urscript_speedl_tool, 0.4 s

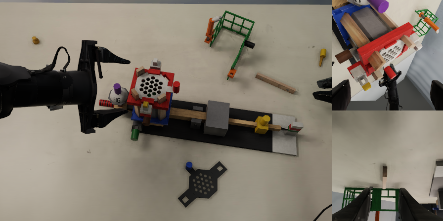R 395 648 380, -65 67 35, -48 0 -88, 33. L -82 503 301, 74 57 37, 5 -59 80, 89. Camera 705, 1 90 44, 100 -1 0

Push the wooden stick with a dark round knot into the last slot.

speedl(in_tool([-0.003, -0.004, 0.092, 0.00, -0.01, -0.03]), a=5) # right
rq_move(174) # right
speedl(in_tool([0.000, -0.001, 0.000, 0.00, 0.01, 0.01]), a=5) # left
rq_move(25) # left
